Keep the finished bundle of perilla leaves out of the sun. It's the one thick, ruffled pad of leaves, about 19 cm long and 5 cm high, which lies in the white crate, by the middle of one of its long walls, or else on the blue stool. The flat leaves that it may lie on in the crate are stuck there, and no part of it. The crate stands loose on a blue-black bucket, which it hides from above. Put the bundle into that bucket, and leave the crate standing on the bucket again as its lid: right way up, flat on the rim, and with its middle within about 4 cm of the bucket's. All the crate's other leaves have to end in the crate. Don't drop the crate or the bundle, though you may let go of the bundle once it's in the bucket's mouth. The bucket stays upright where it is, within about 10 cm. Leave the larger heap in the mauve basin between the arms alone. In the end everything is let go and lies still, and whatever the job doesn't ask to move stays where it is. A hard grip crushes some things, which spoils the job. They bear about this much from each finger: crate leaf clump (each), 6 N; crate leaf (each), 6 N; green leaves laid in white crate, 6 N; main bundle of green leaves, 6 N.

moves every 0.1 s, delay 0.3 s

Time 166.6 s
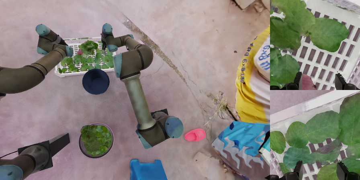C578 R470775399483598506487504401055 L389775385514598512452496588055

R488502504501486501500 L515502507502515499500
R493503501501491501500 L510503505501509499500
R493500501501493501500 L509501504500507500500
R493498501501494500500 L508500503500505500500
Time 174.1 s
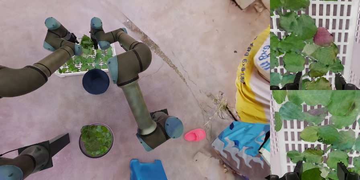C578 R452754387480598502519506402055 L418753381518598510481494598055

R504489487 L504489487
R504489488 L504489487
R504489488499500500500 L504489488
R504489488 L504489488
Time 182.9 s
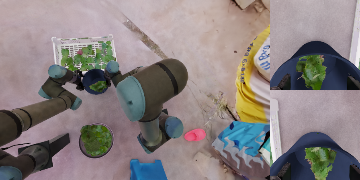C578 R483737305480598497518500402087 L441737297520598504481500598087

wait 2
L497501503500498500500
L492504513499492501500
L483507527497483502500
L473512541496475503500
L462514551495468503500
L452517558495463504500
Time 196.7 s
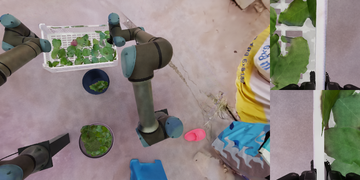C578 R497744389500600500402500481014 L359743362500600500402500481014

R502485495 L501485496
R503486494 L502486494
R504486493 L503486493
R504486491 L504487491
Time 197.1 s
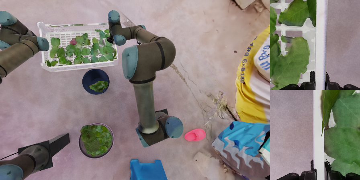C578 R497738388500600500402500481014 L359738361500600500402501481014

R504486492 L503487492
R505488490 L504489490
R506490489 L505490489
R507491487 L506491487
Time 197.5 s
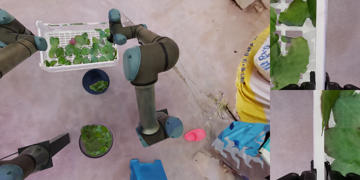C578 R498733385500600500402500481014 L360732359500600500402501481014

R506491487 L505491488
R506492487 L505493487
R507494486501500500490 L506495487
R507496485 L506497486
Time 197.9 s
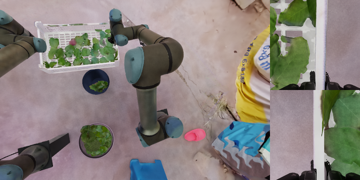C578 R500729381500600499402500481014 L362729355500600500402500481014

R507496485 L506497486
R507497485 L506498485
R508498485 L507500485
R508500485 L507501484
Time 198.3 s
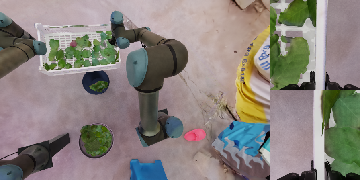C578 R502726376500600500402500481014 L364727350500600500402501481014

R507500485 L507501485
R507500485 L506500484
R507499485501500499490 L507501485501500500490
R507499485 L507501485
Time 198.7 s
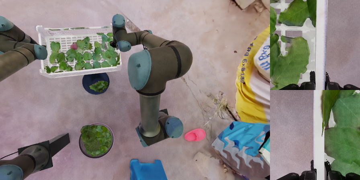C578 R505726371500600500402500481014 L366726345500600500402501481014

R508500485 L507501485
R507500484 L506501485
R507501484 L507501485
R507500484 L507501485
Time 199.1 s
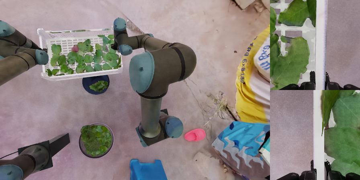C578 R507725366500600501402501481014 L369726339501600501402501481014

R507501485 L507501485
R507500485 L507501485
R507501485 L507502485
R507501484 L507502485
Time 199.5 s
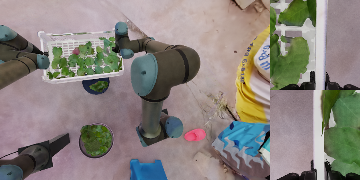C578 R510725360500600501402501481014 L371727334501600501402501481014

R507501484 L507502485
R507500484 L507501485501500500490
R507500485 L507501485
R507500485 L507501485
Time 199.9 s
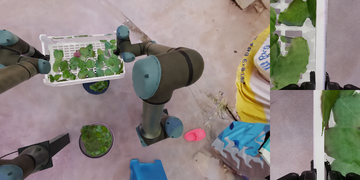C578 R512726355501600501402501481014 L374727329501600501402501481014

R507501484501500499490 L507501485
R507501484 L507502485
R507501484 L507502485
R507500484 L506502485
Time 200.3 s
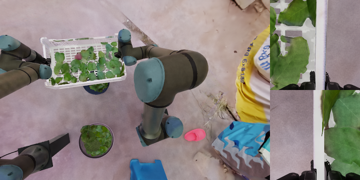C578 R515725350501600501402501481014 L376727323501600502402501481014

R507500484 L507501485
R507501485 L507501485
R507501485 L507501485
R507501484 L507502485501500499490
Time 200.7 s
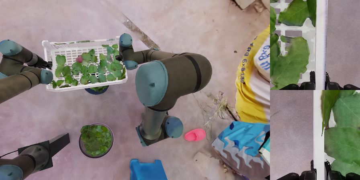C578 R517725344501600502402502481014 L379728318501600502402501481014

R507500484 L507502485
R507501484 L507502484
R507501484 L507501484
R507501484 L507501484
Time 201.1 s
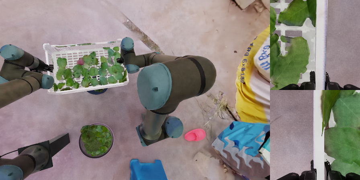C578 R520726339501600502402502481014 L381728312501600503402502481014

R507500485 L506501486
R507500485 L506501485
R507501484 L506502485
R507501484501500500490 L507502484
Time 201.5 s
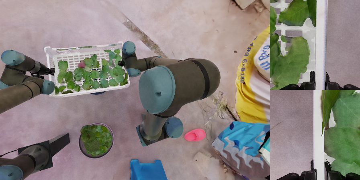C578 R522726333501600502402502481014 L384728307502600503402502481014

R507501484 L507502485
R507500485 L507501485
R507501485 L507502485
R507500485 L507502485
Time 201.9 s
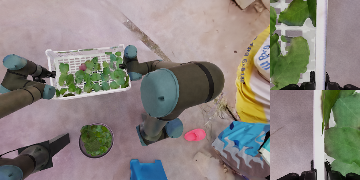C578 R525726328501600503402502481014 L386728302502600503402502481014

R507501484 L507502484
R507501484 L506501485
R507501484 L506502485
R507501484 L506502485501500500490
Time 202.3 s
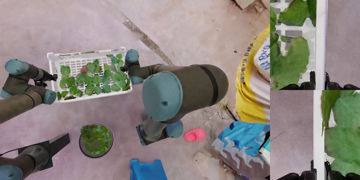C578 R527726323501600503402502481014 L389729296502600503402502481014

R506504485 L506505485
R506507486501500499490 L506507486
R504508491 L504509492
R503508494 L502509495
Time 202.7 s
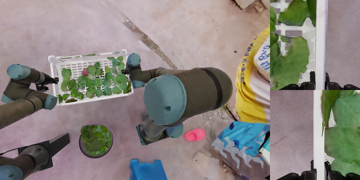C578 R530726317501600503402502481014 L391729291502600504402503481014

R500509498 L500509498
R500510498 L500510498
R500510498 L500510498
R500508498 L500509499
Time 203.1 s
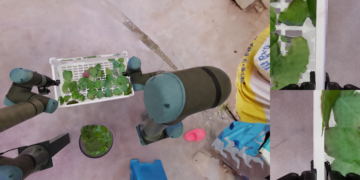C578 R531728315502600505402503481014 L393731288502600504402503481014

R500505498 L500506499
R500504498 L500505499
R500502498499500500516 L500503499500500500516
R500502498499500500516 L500502499500500500516
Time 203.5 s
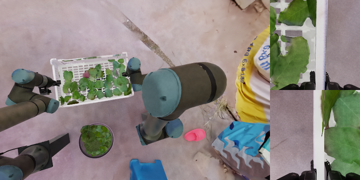C578 R531731315502600505402503481014 L393734288502600504402503481014

R500495498499500500532 L500495499500500500532
R500489499500500500523 L500490499499500500524
R500484499500500500540 L500484500500500500540
R500484499500500500540 L500484500500500500540
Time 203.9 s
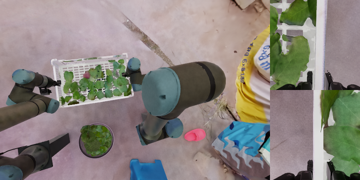C578 R531731314502600504402503481026 L393734288502600505402503481026

R500484499500500500540 L500483500500500500540
R500484499500500500529 L500484499500500500529
R500484499499500500515 L500484500500500500517
R500484499 L500484501500500500505
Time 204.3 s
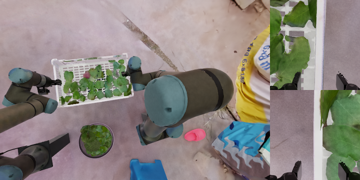C578 R531726315502600504402503481065 L393729288502600504402503481064

R500484500 L500484500
R500484499 L500483501
R500490500 L500490501
R500496499 L500496501
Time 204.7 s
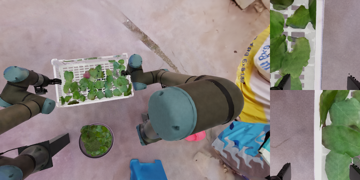C578 R531720314502600504402502481087 L393723288502600504402503481087

hold
hold
hold
hold
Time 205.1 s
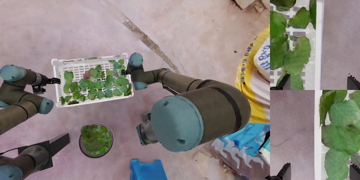C578 R531716315502600504402502481087 L393720288502600504402503481087

hold
hold
hold
hold
